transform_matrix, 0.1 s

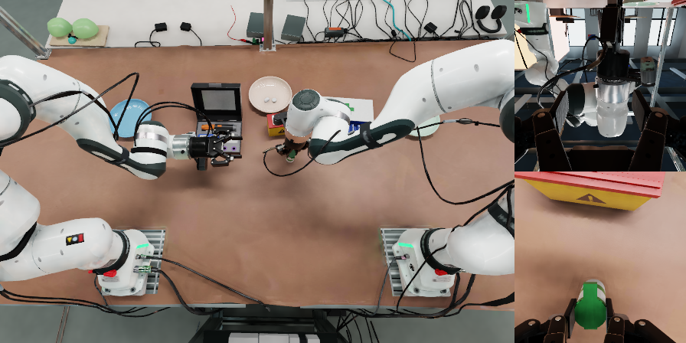R 367 -85 60, 0 0 -100, 25 -97 0, 35. L 339 109 186, -1 -100 0, 100 -1 0, 69. Camera -11 32 940, 33 2 -95, -1 -100 -3
right matrix: 0.968 0.252 0.004 0.367 0.252 -0.968 -0.001 -0.085 0.003 0.002 -1.000 0.060; gripper: 0.035
left matrix: 0.003 1.000 -0.013 0.339 -0.001 -0.013 -1.000 0.109 -1.000 0.003 0.001 0.186; gripper: 0.069

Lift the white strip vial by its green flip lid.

right matrix: 0.968 0.251 -0.005 0.366 0.251 -0.968 0.008 -0.086 -0.003 -0.009 -1.000 0.060; gripper: 0.000
left gripper: 0.068
